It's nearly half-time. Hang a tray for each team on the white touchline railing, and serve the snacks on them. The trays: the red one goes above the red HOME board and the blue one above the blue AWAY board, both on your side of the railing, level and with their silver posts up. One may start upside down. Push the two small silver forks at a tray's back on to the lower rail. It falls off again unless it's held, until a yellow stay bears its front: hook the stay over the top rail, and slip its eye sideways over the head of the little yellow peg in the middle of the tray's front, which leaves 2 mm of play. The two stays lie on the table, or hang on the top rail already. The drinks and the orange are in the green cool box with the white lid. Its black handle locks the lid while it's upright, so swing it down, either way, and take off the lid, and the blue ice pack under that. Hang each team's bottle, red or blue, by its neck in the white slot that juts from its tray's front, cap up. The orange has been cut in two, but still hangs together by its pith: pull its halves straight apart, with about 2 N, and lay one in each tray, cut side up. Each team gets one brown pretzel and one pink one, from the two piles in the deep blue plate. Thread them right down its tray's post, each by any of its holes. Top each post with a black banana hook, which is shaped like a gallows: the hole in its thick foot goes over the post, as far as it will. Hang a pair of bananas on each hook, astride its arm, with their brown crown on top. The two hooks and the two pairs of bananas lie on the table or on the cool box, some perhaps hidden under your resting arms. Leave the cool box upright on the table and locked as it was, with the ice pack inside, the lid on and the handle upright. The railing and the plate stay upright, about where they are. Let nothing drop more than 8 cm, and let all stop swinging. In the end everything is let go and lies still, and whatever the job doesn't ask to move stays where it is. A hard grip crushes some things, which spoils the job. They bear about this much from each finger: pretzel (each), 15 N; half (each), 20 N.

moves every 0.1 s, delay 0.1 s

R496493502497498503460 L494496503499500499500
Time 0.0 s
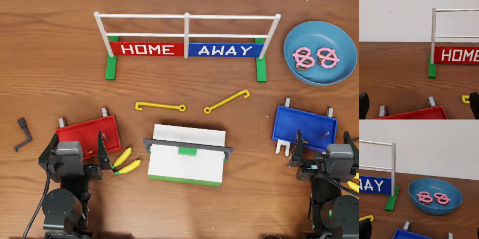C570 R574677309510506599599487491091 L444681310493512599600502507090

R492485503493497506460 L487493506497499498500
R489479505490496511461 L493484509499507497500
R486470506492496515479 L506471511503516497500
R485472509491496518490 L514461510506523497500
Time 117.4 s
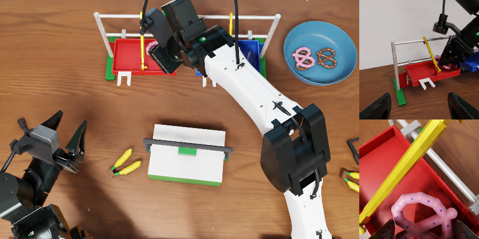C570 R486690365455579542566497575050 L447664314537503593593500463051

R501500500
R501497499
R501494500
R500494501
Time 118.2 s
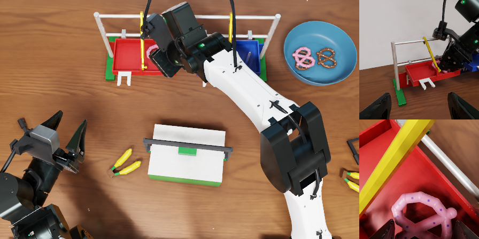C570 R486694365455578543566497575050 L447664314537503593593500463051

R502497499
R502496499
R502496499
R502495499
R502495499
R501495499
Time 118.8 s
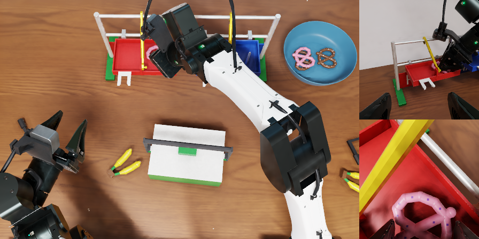C570 R486694365455578543566497575050 L447664314537503593593500463051

R501495500
R501495500
R501496500
R501496500
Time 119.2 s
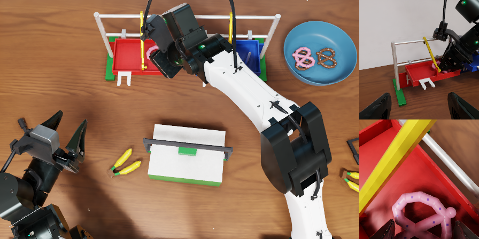C570 R486694365455578543565496576050 L447664314537503593593500463051

hold
hold
hold
hold
R500500501500500500529
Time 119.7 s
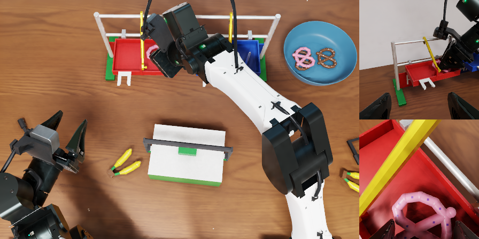C570 R486693365454578543565496576050 L447664314537503593593500463051

R500500501500500500529
R500500501500500500514
hold
hold
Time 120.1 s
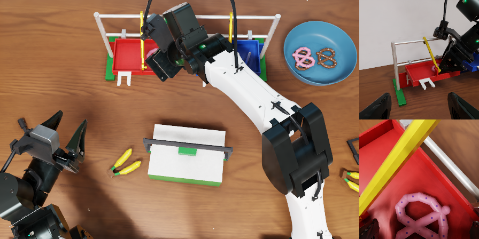C570 R487693364455578543565496576078 L447664314537503593593499463051

hold
R508488497501501500500
R515476494501502501500
R524468489501501501500
R532466489501500500500
R538474489500499499500
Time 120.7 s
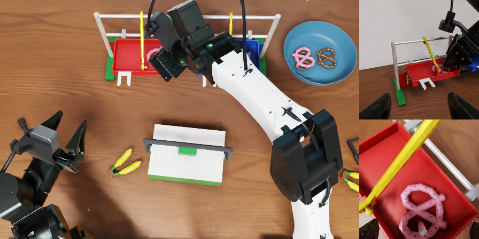C570 R491686361455578544566495575078 L447664314537503593593499463051

R537482487499497499500
R535486485498495499500
R521493488498495500500
R521493487498494500500
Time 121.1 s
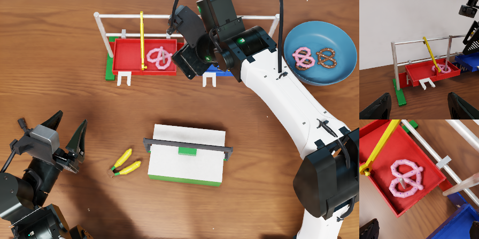C570 R504677358457579544565493575078 L447664314537503593593499463051

R525495483497493499500
R533493480496492499500
R523493488498494500500
R524497492499495501500
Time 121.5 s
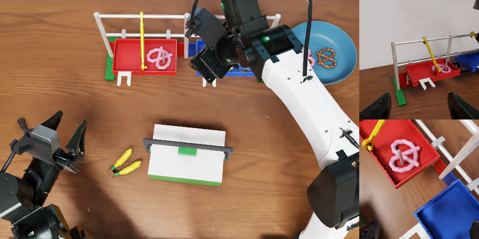C570 R514673353457581540562494578078 L447664314537503593593499463051

R528503492497495501500
R539506491495496500500
R527504495497496501500
R525504497498496501500
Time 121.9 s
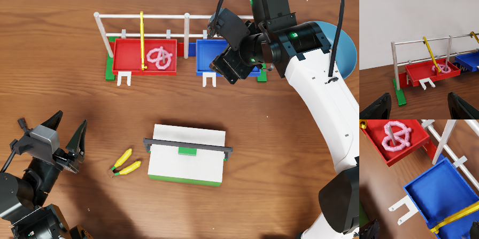C570 R525672351458582538561495579078 L447664314537503593593499463051

R528507498497496502500
R537509499496498502500
R526508500497498502500
R524509500498498502500
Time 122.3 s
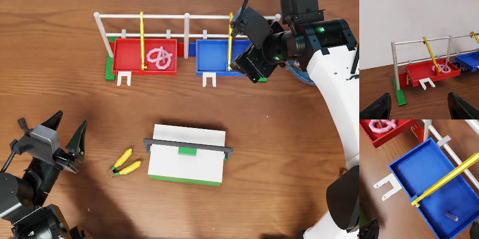C570 R536673352458583536561496579078 L447664314537503593593499463051

R527511502498498502500
R536514503497499502500
R525513502497499502500
R523515503497499503500
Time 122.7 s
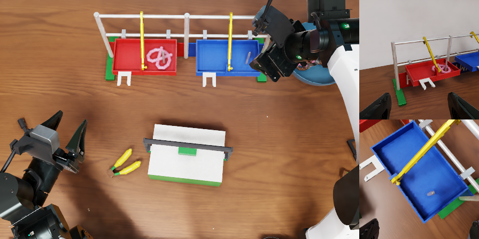C570 R548673353459583537563496578078 L447664314537503593593499463051

R527518504496499504500
R536521506496501504500
R525520506496500503500
R523520507496499503500
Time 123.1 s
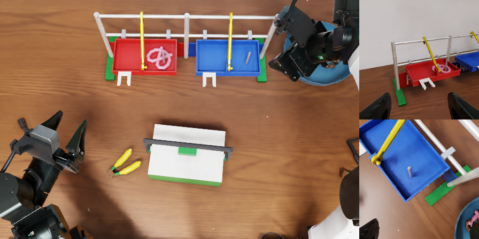C570 R559675353460583538565496576078 L447664314537503593593499463051

R526520509497499504500
R536521513498500504500
R526516511499500504500
R523516512499498504500
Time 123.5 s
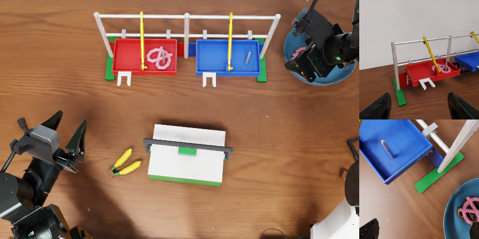C570 R569679355461584537567498575078 L447664314537503593593499463051

R525518515500498504500
R533523518500498504500
R524521513499498504500
R519523515499496503500
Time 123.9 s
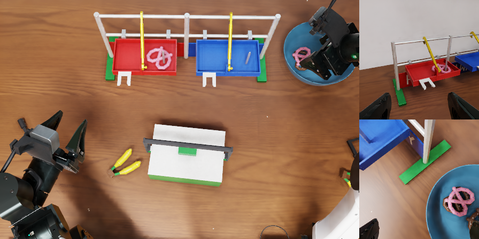C570 R579683358460584538567498574078 L447664314537503593593499463051

R518525520500494503500
R523531524501494503500
R525539523500494503500
R521540521500493503500
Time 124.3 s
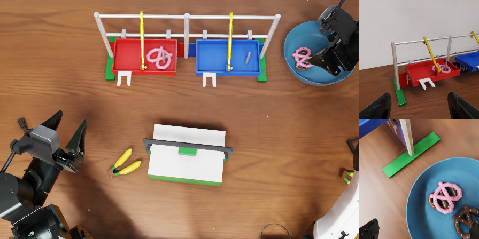C570 R586688363460584537564497577078 L447664314537503593593499463051

R517537519500493503500
R512531515500494503500
R506528513501495503500
R501526511501496503500
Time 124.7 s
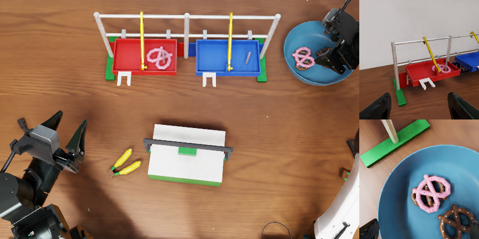C570 R593698369458584535559496580078 L447664314537503593593499463051

R499526510500497504500
R498524510500498504500
R498523509499498504500
R497522509499498504500
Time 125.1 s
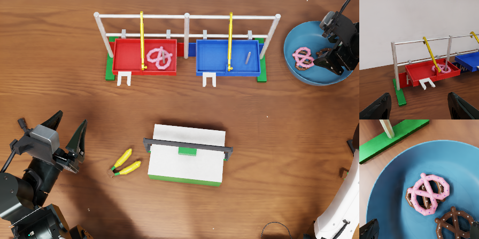C570 R593701370458584534558496581078 L447664314537503593593499463051

R496521509499498504500
R496522507499499504500
R496521507499499504500
R496519506499499504500
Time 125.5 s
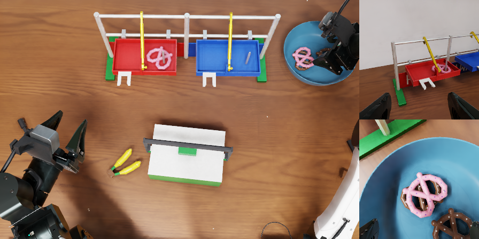C570 R594704371458584534557495582078 L447664314537503593593499463051

R495519504498499504500
R496517504499499504500
R496515504499499504500
R496515504499499504500
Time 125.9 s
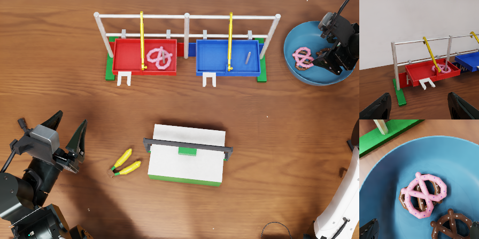C570 R594705372458584534557496582078 L447664314537503593593499463051

R496515503499499504500
R497513503499499504500
R497507502
R498501502
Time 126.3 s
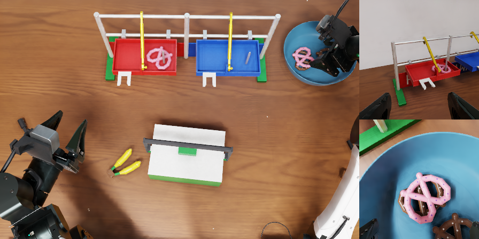C570 R593709372455583532557499582078 L447664314537503593593499463051

R499498501
R500498501
hold
hold
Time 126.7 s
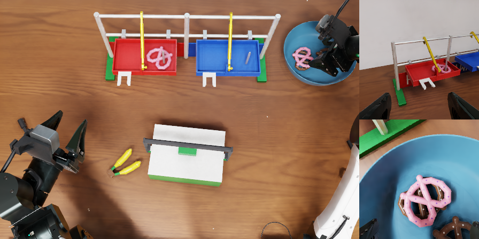C570 R593708373454582533557499582078 L447664314537503593593499463051

hold
hold
R496509504
R493517507
R491520507
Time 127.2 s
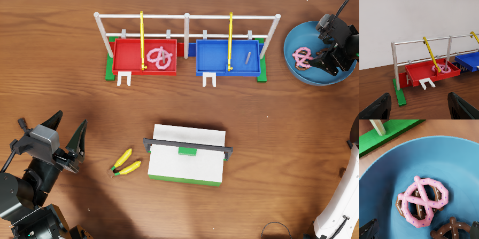C570 R593709374455582535557497582078 L447664314537503593593499463051

R488522503
R488521502497501501500
R490518500497502501500
R490520496495502501500
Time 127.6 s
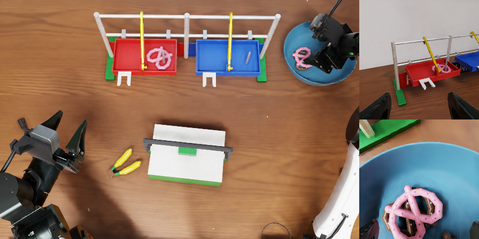C570 R591712378455581537555493583078 L447664314537503593593499463051

R490521494494502501500
R491520495494502501500
R492521494493502501500
R492521494494502501500
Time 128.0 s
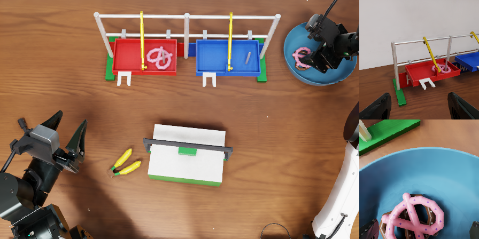C570 R589714379455581537555493583078 L447664314537503593593499463051

R493520495495502500500
R494516494495502500500
R495515492494502501500
R497514492494502500500
